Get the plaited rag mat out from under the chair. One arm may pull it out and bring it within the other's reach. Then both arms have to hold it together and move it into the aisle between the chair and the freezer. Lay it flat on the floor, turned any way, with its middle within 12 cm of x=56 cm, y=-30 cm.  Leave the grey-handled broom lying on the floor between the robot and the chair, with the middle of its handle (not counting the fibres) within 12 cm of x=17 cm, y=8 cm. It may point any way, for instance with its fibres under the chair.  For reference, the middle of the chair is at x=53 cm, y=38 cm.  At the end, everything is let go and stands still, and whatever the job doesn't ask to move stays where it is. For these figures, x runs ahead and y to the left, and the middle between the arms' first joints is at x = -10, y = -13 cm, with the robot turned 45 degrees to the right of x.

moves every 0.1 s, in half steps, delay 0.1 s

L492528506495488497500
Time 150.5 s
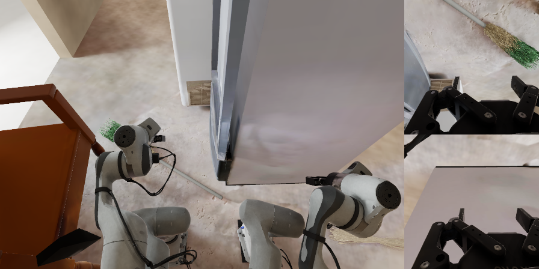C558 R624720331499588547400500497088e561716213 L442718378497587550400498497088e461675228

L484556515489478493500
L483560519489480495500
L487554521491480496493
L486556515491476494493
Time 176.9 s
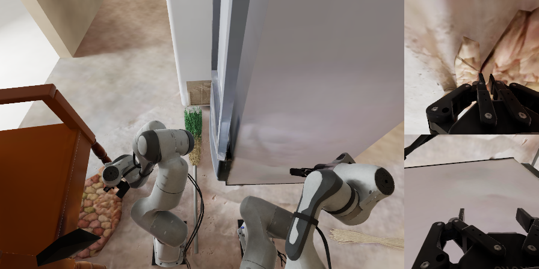C558 R602713336479587544403478497088e546700221 L369809357465592518451499413011e471673346

R444480511498500518500 L559506502493500486490
R430474516495498519500 L579506507492500482490e487452445
R458484510497500512500 L561506503493500486490e487466460
R459486507497500512500 L551506500493500486490
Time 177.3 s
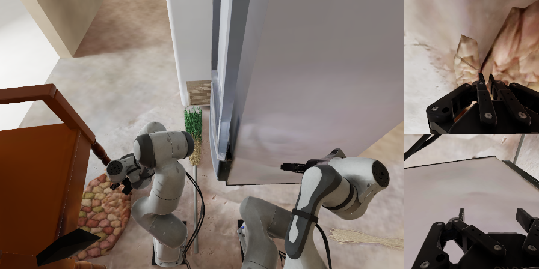C558 R591709338468585542406467497088e547698221 L379809358473595514451499413010e471666338

R445480505496500516500e488492507 L560506500492502484490
R430474508496498517500e490492508 L580506503490504481490
R459484507498500510500 L560506498493502486490
R461486499496500507500 L556506497493506486491
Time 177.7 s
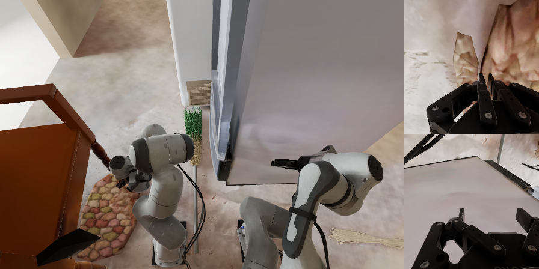C558 R579705340459582540410456497088e547697222 L391809359482598509450498414009e472661331

R446480495495500511500 L561504494492510484491
R430472493495498511500 L578504494490512481491
R458484496498500508500 L557504493493506488491
R459484490499498504494 L544504488494510490491
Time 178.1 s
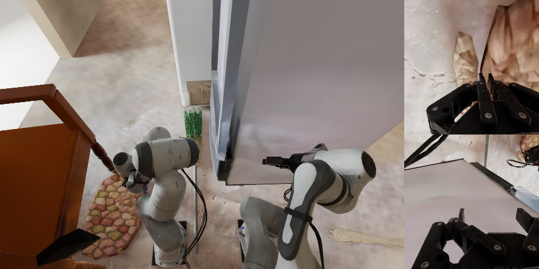C558 R570701339453580537413450497088e546698222 L400809359490599505444498417009e475660327

R447480481497498503494 L543504484492518490491
R434472476495498503500e480522499 L552504480491522487491e520494478
R461482484 L539504485494514490491
R467486482 L534504486496514493491
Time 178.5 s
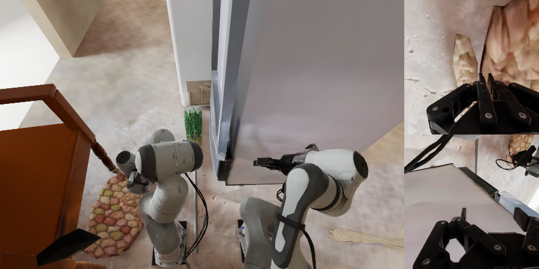C558 R559697335450580535415448496081e545702220 L408809358495600501435498424009e478659323

R456484471498496500500 L536504486496520493491
R442474459499496496500 L547504485494524490491
R465484475 L534504488496516493491e517500490
R472488473497498495491e481512504 L540504506498512493491e526506494
